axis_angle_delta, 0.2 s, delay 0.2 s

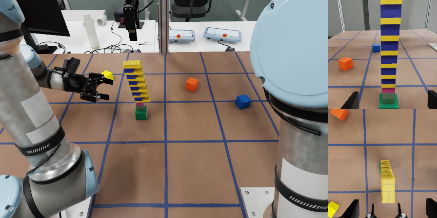R 457 95 394, 0 -1 -100, -100 -1 0, 88. L 458 214 164, 1 -96 -26, -100 -1 0, 88. Camera -138 6 668, 69 0 -72, -1 -100 -1

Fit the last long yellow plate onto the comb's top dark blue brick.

right position: 0.0 0.0 0.0; gripper: 8.8
left position: 0.0 1.1 1.8; rotation: 0.39 -0.92 -0.09 0.2
